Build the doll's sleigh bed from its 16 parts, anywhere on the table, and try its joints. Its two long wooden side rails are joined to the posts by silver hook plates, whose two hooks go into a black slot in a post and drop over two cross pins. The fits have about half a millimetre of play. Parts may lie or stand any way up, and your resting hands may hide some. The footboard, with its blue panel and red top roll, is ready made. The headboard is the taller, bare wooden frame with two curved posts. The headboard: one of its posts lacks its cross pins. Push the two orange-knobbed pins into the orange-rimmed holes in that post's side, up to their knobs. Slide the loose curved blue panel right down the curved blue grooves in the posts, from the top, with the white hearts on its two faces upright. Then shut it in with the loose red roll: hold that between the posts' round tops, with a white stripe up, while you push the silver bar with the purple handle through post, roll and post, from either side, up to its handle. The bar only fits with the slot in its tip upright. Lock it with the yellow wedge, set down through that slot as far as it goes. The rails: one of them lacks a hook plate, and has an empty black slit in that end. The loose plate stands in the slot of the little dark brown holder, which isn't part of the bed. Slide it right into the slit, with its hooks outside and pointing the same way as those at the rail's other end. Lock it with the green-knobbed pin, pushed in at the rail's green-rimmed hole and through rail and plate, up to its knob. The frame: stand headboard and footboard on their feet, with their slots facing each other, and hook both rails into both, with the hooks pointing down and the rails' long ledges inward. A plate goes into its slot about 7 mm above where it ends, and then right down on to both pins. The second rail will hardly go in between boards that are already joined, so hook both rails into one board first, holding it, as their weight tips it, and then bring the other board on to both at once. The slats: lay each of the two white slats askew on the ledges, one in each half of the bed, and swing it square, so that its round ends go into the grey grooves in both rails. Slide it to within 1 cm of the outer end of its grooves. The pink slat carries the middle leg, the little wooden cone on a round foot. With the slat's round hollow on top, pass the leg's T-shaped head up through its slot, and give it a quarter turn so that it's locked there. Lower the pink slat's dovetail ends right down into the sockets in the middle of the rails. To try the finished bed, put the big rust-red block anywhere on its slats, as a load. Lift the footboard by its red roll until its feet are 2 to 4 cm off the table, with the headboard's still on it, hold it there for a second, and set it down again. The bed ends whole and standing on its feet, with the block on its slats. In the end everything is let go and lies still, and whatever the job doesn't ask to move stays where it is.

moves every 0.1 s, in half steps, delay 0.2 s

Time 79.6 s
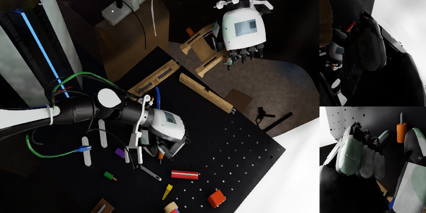C566 R498725313501600500400501503023 L537685366461592492530505405014

R496508501500498503491
R497506500500498500493
R497506500500500500495
R497506500500500503495
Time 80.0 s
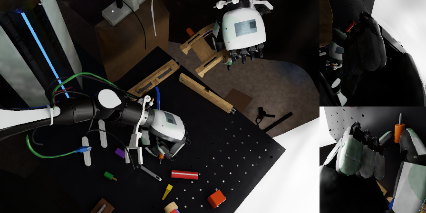C566 R498726313501600500400501503011 L537685366461592492530505405014

R497504500500500503495
R497504500501502501504
R497504500
R497504500
